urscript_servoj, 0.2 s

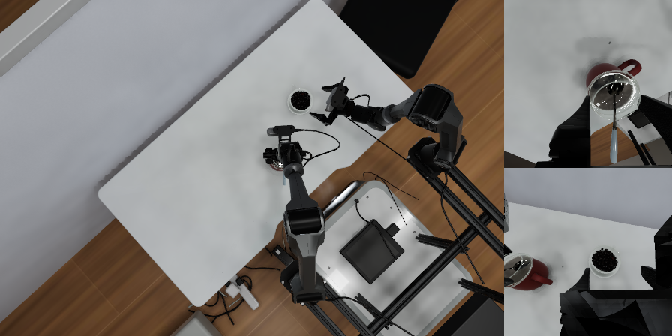R joints 21 125 -33 0 -46 1, 398 -178 133, 74 27 -61, 34 -94 0, 99. L joints -36 132 -84 2 46 1, 346 56 116, 0 1 -100, -64 -76 -1, 76. Camera 314 236 1364, 6 -6 -100, -68 -73 0
servoj([0.3725, 2.1841, -0.5695, -0.0022, -0.8094, 0.0229]) # right
rq_move(3) # right
servoj([-0.6241, 2.2958, -1.4618, 0.0338, 0.8065, 0.0237]) # left
rq_move(60) # left

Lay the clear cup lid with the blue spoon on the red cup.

rq_move(0) # right
servoj([-0.6201, 2.3012, -1.4686, 0.0243, 0.8080, 0.0328]) # left
rq_move(1) # left
